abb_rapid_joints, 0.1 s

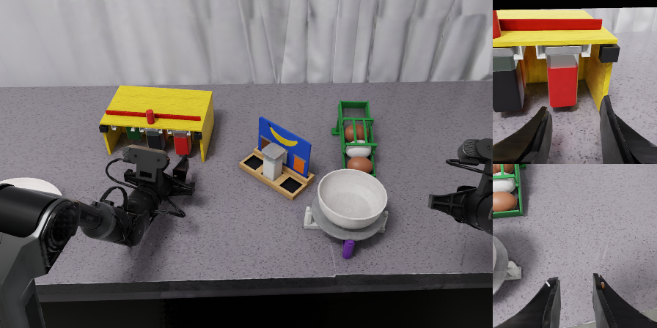R joints -25 45 -50 15 54 -18, 232 -351 186, 73 -14 -66, -18 -98 0, 23. L joints -18 105 -43 -1 -47 -1, 458 150 51, 94 -28 -18, -28 -96 1, 42. Camera -251 0 726, 72 0 -69, 0 -100 0
T_ROB_R: MoveAbsJ [-25.4,44.6,-50.1,14.8,53.9,-18.0], vmax, fine, tool0;
T_ROB_R: g_MoveTo 23.3;
T_ROB_L: MoveAbsJ [-17.6,105.1,-43.1,-1.0,-47.1,-0.8], vmax, fine, tool0;
T_ROB_L: g_MoveTo 42.4;

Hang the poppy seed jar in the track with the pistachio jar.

T_ROB_R: g_MoveTo 23.9;
T_ROB_L: MoveAbsJ [-14.5,106.3,-42.6,-2.0,-48.6,0.1], vmax, fine, tool0;
T_ROB_L: g_MoveTo 41.2;
